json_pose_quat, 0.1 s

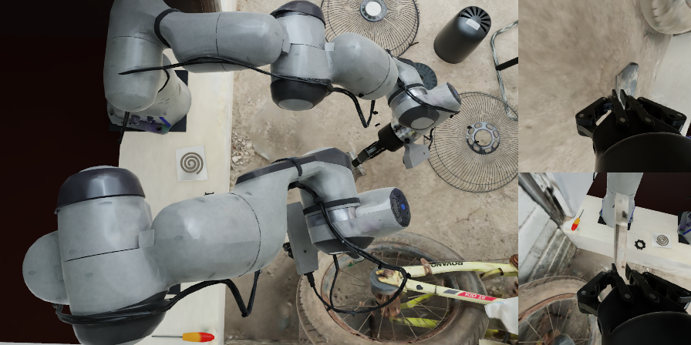R 300 -159 337, -57 -15 -81, -26 96 0, 23. L 548 81 24, -56 -38 -74, -63 -38 67, 14. Camera 245 -194 1438, 1 17 -99, 100 1 1
{"right": {"position": [0.300, -0.159, 0.337], "rotation": [0.305, 0.127, -0.943, 0.039], "gripper": 0.023}, "left": {"position": [0.548, 0.081, 0.024], "rotation": [0.323, 0.816, -0.452, -0.163], "gripper": 0.014}}

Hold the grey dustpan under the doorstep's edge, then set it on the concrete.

{"right": {"rotation": [0.305, 0.128, -0.943, 0.039], "gripper": 0.000}, "left": {"rotation": [0.323, 0.815, -0.452, -0.163], "gripper": 0.000}}
